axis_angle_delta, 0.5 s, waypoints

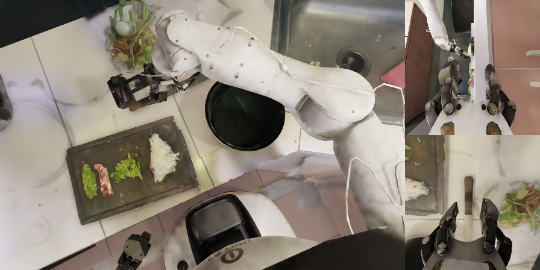R 526 38 51, 4 46 -89, 100 4 7, 51. L 181 191 7, 60 -80 0, -1 0 -100, 56. Camera 233 3 786, 18 -8 -98, -39 -92 0

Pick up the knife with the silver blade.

right position: 0.1 -0.2 0.0; rotation: -0.85 -0.51 0.14 0.5; gripper: 5.0
left rotation: -0.27 -0.88 -0.40 0.1
